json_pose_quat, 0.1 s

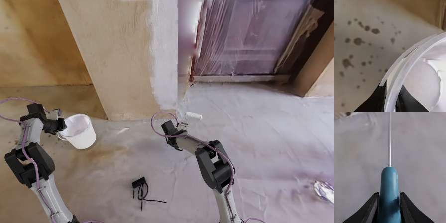R 475 -138 66, 59 -25 -77, -39 -92 1, 24. L 519 551 142, 54 -1 -84, 16 -98 12, 9. Camera -74 -69 878, 69 1 -72, -1 -100 -2
{"right": {"position": [0.475, -0.138, 0.066], "rotation": [0.070, 0.922, -0.185, 0.333], "gripper": 0.024}, "left": {"position": [0.519, 0.551, 0.142], "rotation": [0.036, 0.954, 0.097, 0.282], "gripper": 0.009}}

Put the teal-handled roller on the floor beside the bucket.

{"right": {"position": [0.451, -0.121, 0.089], "rotation": [0.072, 0.924, -0.181, 0.328], "gripper": 0.000}, "left": {"position": [0.519, 0.551, 0.129], "rotation": [0.034, 0.953, 0.097, 0.284], "gripper": 0.000}}
